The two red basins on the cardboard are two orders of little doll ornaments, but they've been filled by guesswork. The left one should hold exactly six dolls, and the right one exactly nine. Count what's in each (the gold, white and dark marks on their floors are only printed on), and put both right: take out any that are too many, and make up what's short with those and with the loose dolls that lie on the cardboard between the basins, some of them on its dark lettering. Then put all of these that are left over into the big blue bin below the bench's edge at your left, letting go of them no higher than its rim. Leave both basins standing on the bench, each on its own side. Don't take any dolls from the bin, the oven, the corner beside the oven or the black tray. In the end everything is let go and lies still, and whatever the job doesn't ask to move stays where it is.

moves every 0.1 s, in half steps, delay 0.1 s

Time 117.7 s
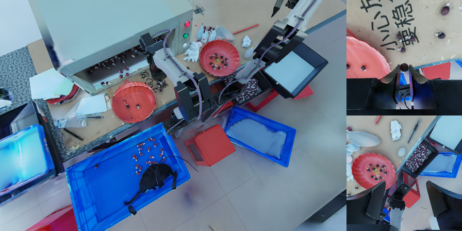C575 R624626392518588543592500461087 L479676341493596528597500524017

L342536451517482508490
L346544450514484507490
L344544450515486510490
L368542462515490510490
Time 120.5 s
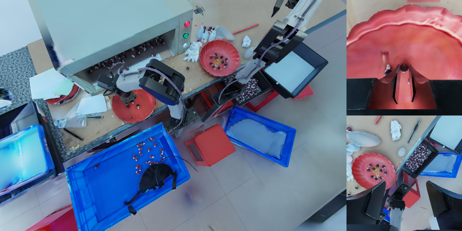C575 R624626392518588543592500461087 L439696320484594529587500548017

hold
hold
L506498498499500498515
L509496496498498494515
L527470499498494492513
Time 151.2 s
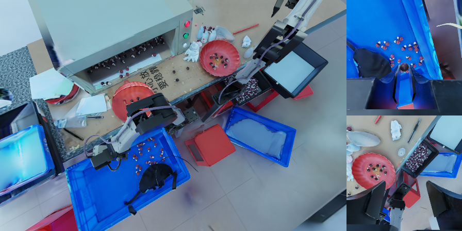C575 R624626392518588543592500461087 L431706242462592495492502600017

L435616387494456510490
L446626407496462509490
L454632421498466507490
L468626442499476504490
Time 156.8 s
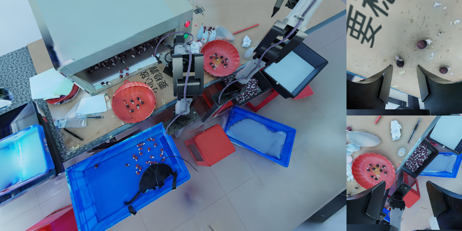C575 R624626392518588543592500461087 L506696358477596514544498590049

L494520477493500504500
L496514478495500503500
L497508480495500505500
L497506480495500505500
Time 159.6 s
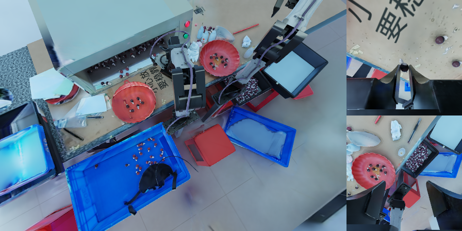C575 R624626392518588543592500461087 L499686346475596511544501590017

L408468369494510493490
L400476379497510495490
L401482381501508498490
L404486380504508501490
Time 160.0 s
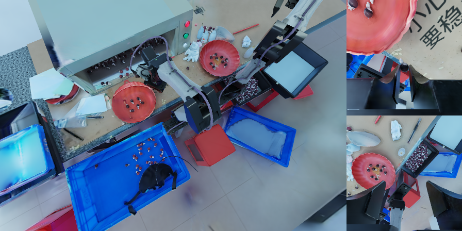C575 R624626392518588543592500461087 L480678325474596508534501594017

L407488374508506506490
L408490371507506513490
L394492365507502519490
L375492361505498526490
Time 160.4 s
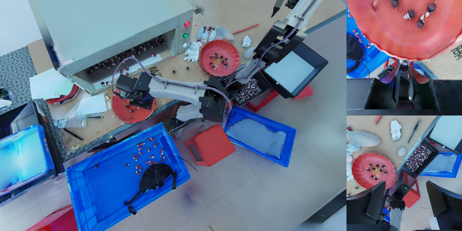C575 R624626392518588543592500461087 L467677300474596505520501598017

L359502357503494528490
L354510352501492529490
L357522351499490527490
L357530349497486528490
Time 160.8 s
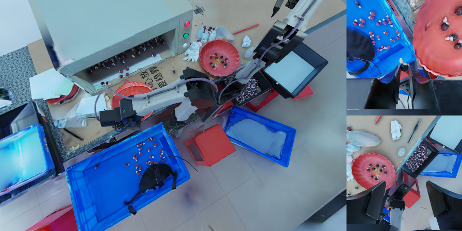C575 R624626392518588543592500461087 L452680276471596501505500600017

L360542353496486526490
L364552352496484526490
L369568357496482526490
L376580359494480524490
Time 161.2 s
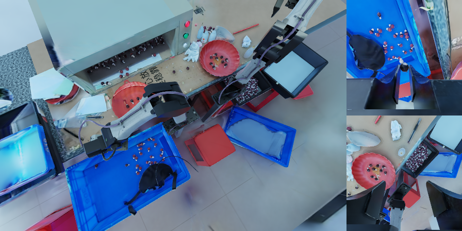C575 R624626392518588543592500461087 L437689253469595497491500600017

L382596368494480524490
L387606370496478524490
L398622380495474522490
L406632388495472522490
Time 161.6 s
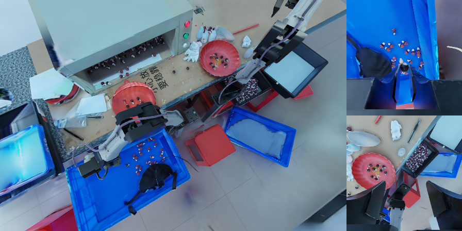C575 R624626392518588543592500461087 L423707235467594493479501598017

L426646406494476518490
L441654418494478516490
L460648434495484512490
L471640446494488510490
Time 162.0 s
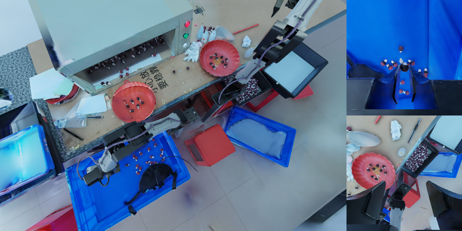C575 R624626392518588543592500461087 L415732224467594490469499595017

L479616460494496508490
L482598470493500506490
L483560474493502506490
L483532474492502508490
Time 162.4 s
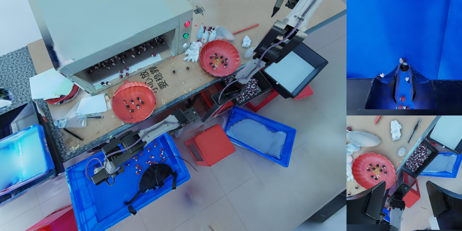C575 R624626392518588543592500461087 L415750222470595491466499594017

L483512475492502508490
L486510477492502510490
L486510479494502508490
L489510480494502508490
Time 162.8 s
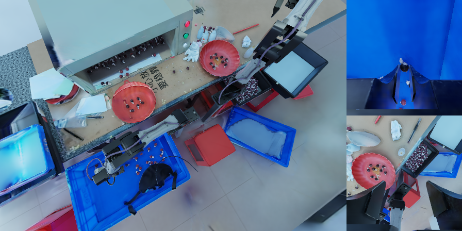C575 R624626392518588543592500461087 L414752221469594490466499594017

L492512484495502505490
L499512488
L502508491
L501502496
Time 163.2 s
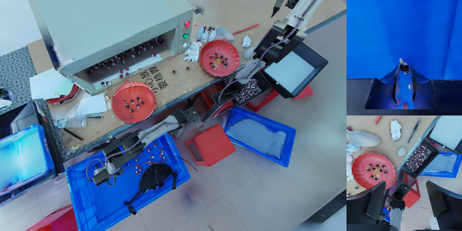C575 R624626392518588543592500461087 L413753219467593488467501594017

hold
L497498503
L497498503
L499498502
L499498504
L499500504
L499500504
L499500504
L499500504
hold
L503498505502500499515
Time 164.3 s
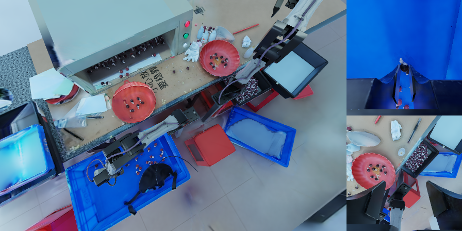C575 R624626392518588543592500461087 L413753218466593487467501594017

L508496506503500497515
L519462518507502494512
L530426529510504489500
L532370543511520493500
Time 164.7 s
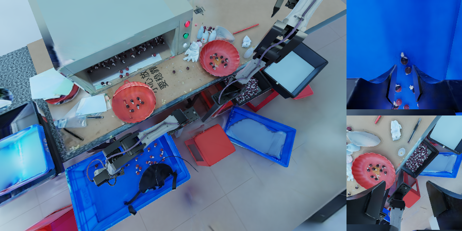C575 R624626392518588543592500461087 L414753219467594488467501594031

L520318546508534500500
L516292552506546509500
L523294564504552509500
L547320593507558504505
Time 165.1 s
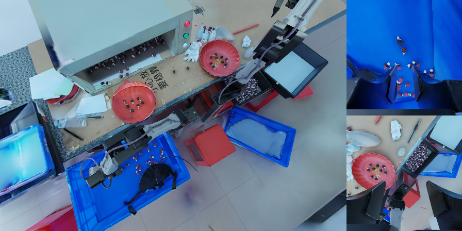C575 R624626392518588543592500461087 L417728223465594494480499598031

L564344616508564500505
L577362637510568499505
L586370645511572501500
L594382653511574503500
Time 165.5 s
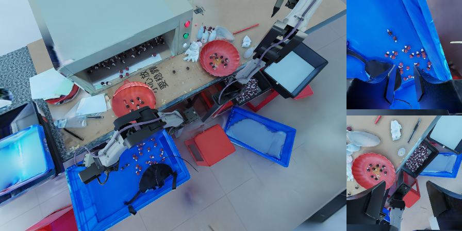C575 R624626392518588543592500461087 L423703237462592504508499600036

L599394658509576504500
L605412665511576503500
L611426669513578501500
L615440670513576501505
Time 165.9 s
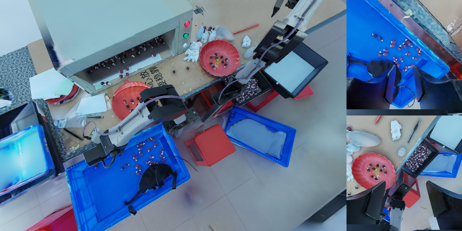C575 R624626392518588543592500461087 L435686258462591519543500590037

L619450669512576499505
L621462669514574498505
L620470665514570496500
L621482662513564495500
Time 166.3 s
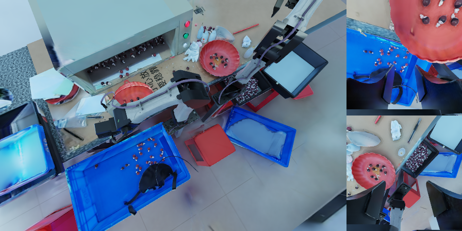C575 R624626392518588543592500461087 L449677283469589534574501567042

L622490658513558493500
L612496657511552495500
L602502651510544497500
L590508652508540500505
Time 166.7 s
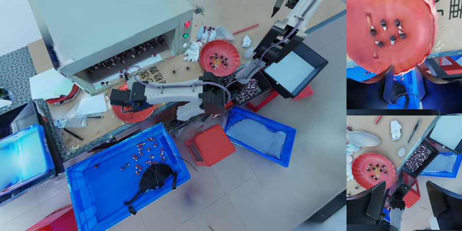C575 R624626392518588543592500461087 L464675309483587546594501534043

L576512647508536506505
L570522649506534507505
L571530651508532506500
L572538657509528504500
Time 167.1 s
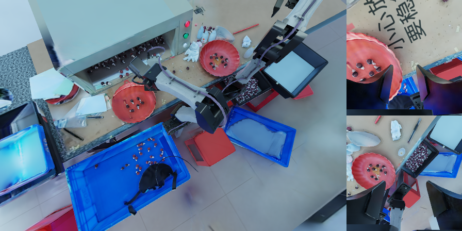C575 R624626392518588543592500461087 L479677335499586551600501501048

L571538661512526505500
L568540658516518506500
L564538657518512506500
L548536626516504506500
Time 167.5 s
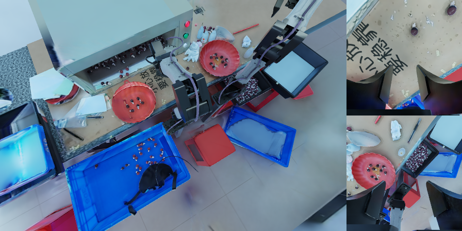C575 R624626392518588543592500461087 L494687358512587549598499478049

L534536597514498505500
L515530558511494503500
L507528533509494502500
L504522515506498500500
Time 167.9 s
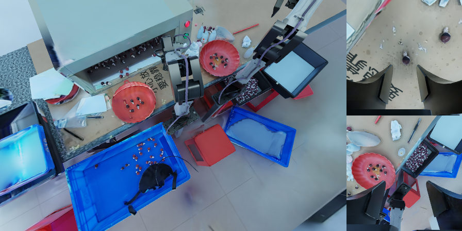C575 R624626392518588543592500461087 L501695370513586549597500474049

L507522504504502499500
L510518497
L509514496
L509506496
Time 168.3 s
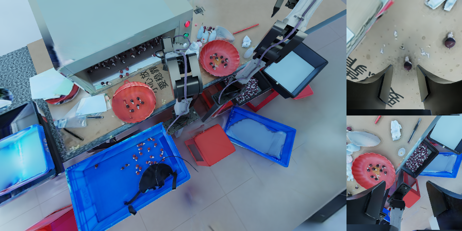C575 R624626392518588543592500461087 L501698371513586550597500474049

L509506496
L509506496
L509506496
L509504496
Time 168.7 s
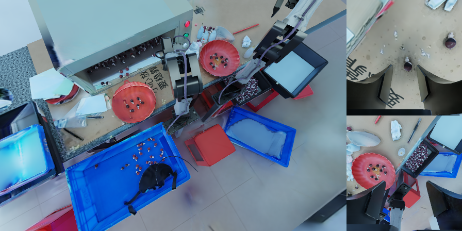C575 R624626392518588543592500461087 L501698371513586550597500474049

L506500498
L504496501
L502496501
L502496501
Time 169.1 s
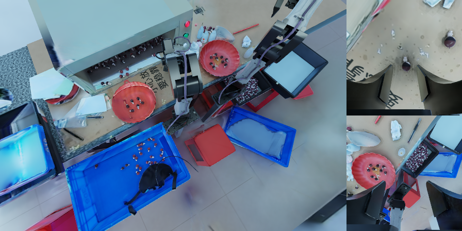C575 R624626392518588543592500461087 L501699371514586550596500474049

L502496501
L501496502
L500496500
L498496501
L498496501
L498496501
L498496501
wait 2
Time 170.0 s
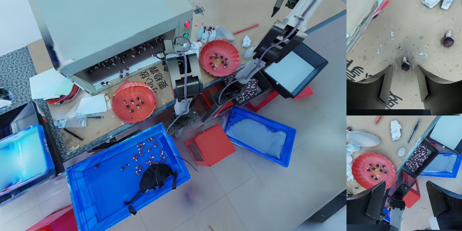C575 R624626392518588543592500461087 L502699371514585550596500473049

hold
hold
hold
L500500500498498501461
L500500500498498501461
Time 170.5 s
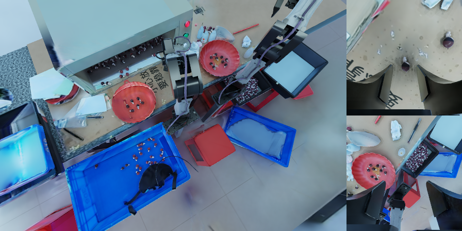C575 R624626392518588543592500461087 L502699371514585551596500473042

L500500500498498501475
L500500500498500501493
L500500500498500501493
L500500500498500501493
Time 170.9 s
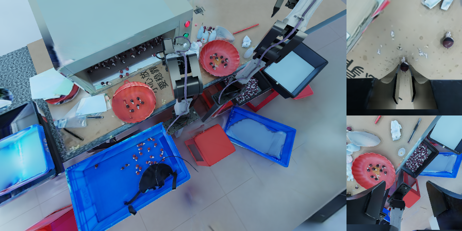C575 R624626392518588543592500461087 L502699371514585551596500474017

L498474478494504500490
L498450455487506497490
L483420420488502495490
L470404392492498494490
L453420359490486494490
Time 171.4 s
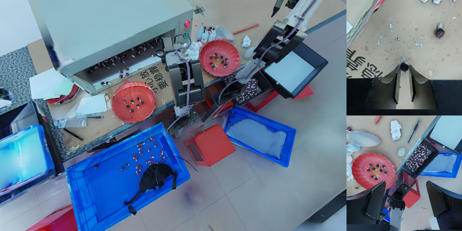C575 R624626392518588543592500461087 L501690365514586549597499474017

L450440342488480495490
L449464338486476493490
L448480336485472491490
L440488344488468493490
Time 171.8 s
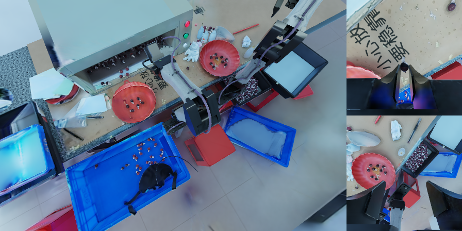C575 R624626392518588543592500461087 L488676345503585553600501493017

L433486354493466496490
L427492358495462497490
L422492361496460499490
L422496359498456499490
